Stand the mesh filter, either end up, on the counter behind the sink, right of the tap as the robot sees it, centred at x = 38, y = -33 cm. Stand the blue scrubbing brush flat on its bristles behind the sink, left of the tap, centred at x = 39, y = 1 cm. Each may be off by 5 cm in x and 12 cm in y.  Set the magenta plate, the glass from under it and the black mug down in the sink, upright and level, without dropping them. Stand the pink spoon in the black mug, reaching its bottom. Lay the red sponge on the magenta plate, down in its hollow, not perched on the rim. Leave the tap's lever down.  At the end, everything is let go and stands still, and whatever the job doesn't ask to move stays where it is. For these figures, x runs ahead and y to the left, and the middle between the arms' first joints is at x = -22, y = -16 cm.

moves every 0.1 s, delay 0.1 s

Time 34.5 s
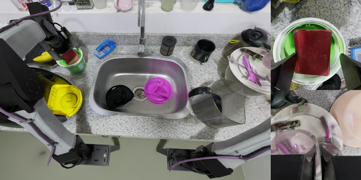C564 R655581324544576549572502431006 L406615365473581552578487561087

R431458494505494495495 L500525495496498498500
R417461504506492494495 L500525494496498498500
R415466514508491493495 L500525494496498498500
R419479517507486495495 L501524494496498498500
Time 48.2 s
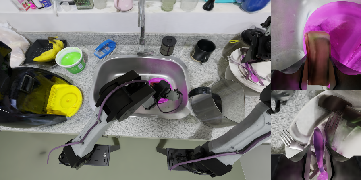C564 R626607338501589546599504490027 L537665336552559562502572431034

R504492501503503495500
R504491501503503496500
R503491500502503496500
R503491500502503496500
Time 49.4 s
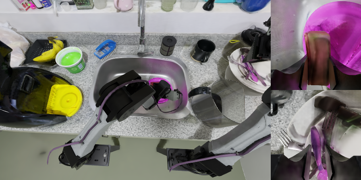C564 R628605338506587548599501487027 L537665336552559562502572431034

hold
hold
hold
R499500500500500500473 L500500501500500500519
R499500500500500500473 L500500501500500500519
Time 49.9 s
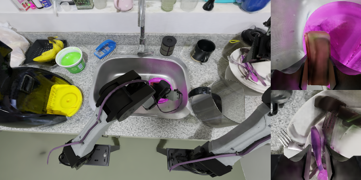C564 R628605338506587548599501487022 L537665336552559562502572431037

R499500500500500500483 L500500500500500500513
R500500500500500500483
R500500500500500500483
hold
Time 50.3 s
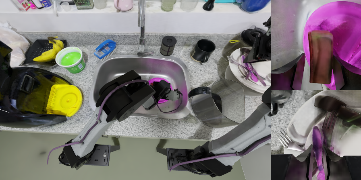C564 R628605338506587548599501487018 L537665336552559562502572431052

R500489500502500500490 L495493494
R500478500505500499490 L490486488
R499467501508500499490 L485478483500500500506
R498458502510500499490 L486466484502500498506
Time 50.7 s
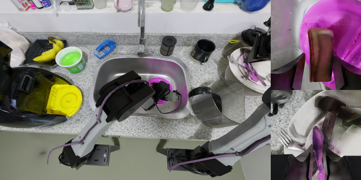C564 R628604338506587549599500487018 L535667334550561561500571429053

R492455508514500499490 L492447492496496495500
R487457513517500500490 L493437498488492494500
R474461525522500499490 L487434498482489494500
R463465537527500499490 L481438495478488496500
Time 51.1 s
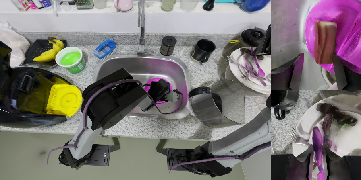C564 R626592338510581558599499485018 L533654330551563559503567426058

R460469546528500498490 L467447492477479495500
R461467552529500497490 L457455486475472494500
R479472542523500497490 L448456479475467493500
R494479529516501498490 L443451479476463492500
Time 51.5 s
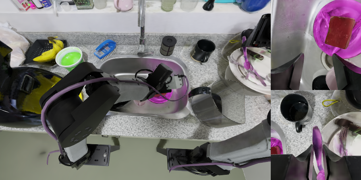C564 R612586346512567573599500484018 L526637329546571554522550416058

R504484519511501498490 L438445481478461491500
R504490513507500499490 L435442482479459491500
R503494509505500499490 L429445481479459492500
R502495508504500499490 L425449478478459493500
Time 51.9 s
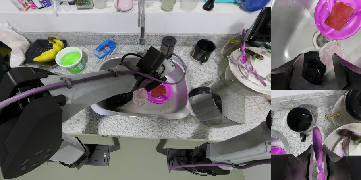C564 R612583351513560579599501483018 L512621325535578552555528421058

R501497506503499499490 L416454476482462494508
R501498504 L412456474487464494508
R501501502 L408459473491468494511
R499502501 L409463473493471494507
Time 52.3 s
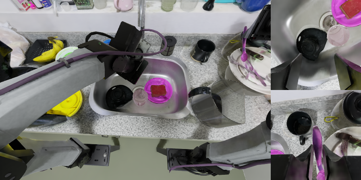C564 R612581352514558581598500483018 L487605323521582553583513446067

R499502501 L409470473492473495511
R499503501 L411475472491475495507
R499503500 L420476473492478495510
R499502500 L428472475495480494506
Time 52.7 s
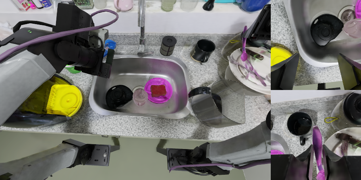C564 R612581353514557581599500483017 L457595320509584554597506475079

R500502500 L445472478497486495507
R500503500 L457476480498490496500
R500502500 L478484483498497497500
R500503500 L492491485
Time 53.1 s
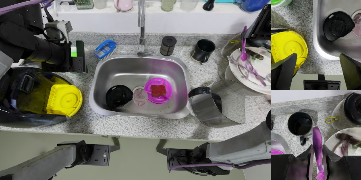C564 R612581353513557581599500483017 L437588317502585553600501495087

R501503500 L500495488
R501502500 L501495490
R500502500 L500494492
R500502500 L499494492
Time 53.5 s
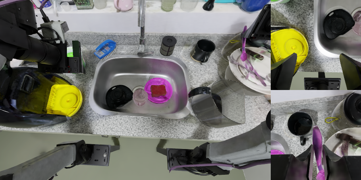C564 R612581353513557581599500483017 L437588316503586551600499494087

R500502500 L499494493
R500502500 L499494495
R500502500 L499495498
R500502500 L499497500
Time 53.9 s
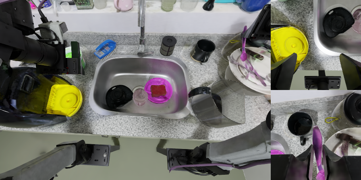C564 R612581353513557581599500483017 L437587314504586551600499494087

R501502500 L499500500
R501502500
R500502500
hold
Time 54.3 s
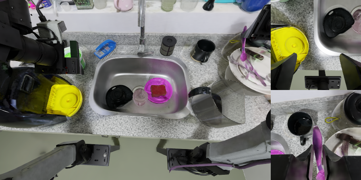C564 R612581353513557581599501483017 L436586314504585552600499494087

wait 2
R496503514503501500490
R491507529506501499490
R487510545510502498490
R484511555513503498490
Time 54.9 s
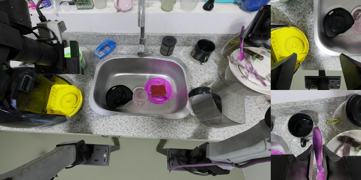C564 R611583356512556582599500485017 L436586314504585552600499494087

R486510557515505498490
R490506558517507498490
R492502558518508498490
R491500558519508498490
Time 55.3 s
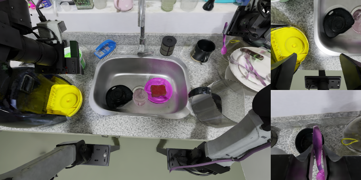C564 R604590373511548587599500487017 L436586314504585552600499494087

R493503551518507498490
R496501544518507497490
R501503529516507498490
R504509516513506498490
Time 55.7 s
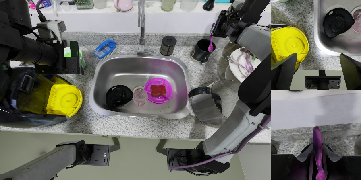C564 R600599386514540591599500485017 L436586314504585552600499494087

R503520506509506500490
R503528503506505500490
R507524502506505500490
R510518502506506500500
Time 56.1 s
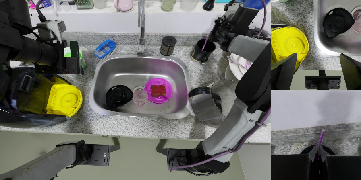C564 R600606387515536592599499484001 L436586314504585552600499494087

R510512503506506500500
R509511503506505500500
R500500500500500500500
R500500500
